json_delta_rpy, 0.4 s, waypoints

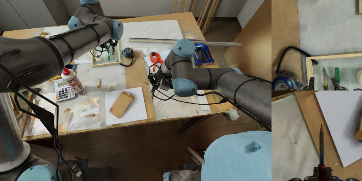R 449 -94 85, 5 23 -97, 21 95 24, 14. L 690 172 99, -1 -15 -99, -8 99 -14, 29. Camera 65 -13 766, 46 3 -89, 4 -100 -2

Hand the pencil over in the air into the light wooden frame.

{"right": {"position": {"x": 96.9, "y": 70.2, "z": 99.6}, "rotation": {"roll": 32.5, "pitch": -6.8, "yaw": -3.7}, "grip": 0.00}, "left": {"position": {"x": -114.8, "y": -97.2, "z": 116.9}, "rotation": {"roll": -21.0, "pitch": -2.0, "yaw": -14.5}, "grip": 0.34}}
